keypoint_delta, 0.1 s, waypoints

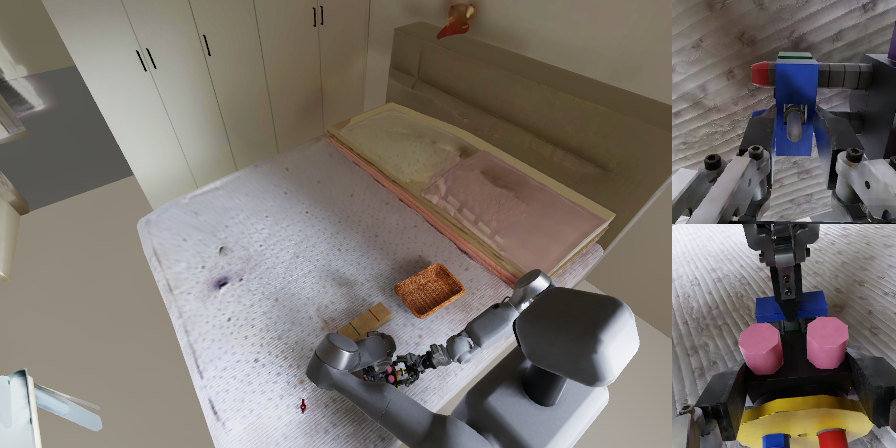R 207 1417 517, -85 50 -15, -18 -1 98, 64. L 141 1422 506, -3 100 1, 99 2 17, 24. Camera 1495, 0 73 69, 100 0 0

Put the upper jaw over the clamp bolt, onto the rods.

R500499499497502522505501483 L499510500480499496521500503
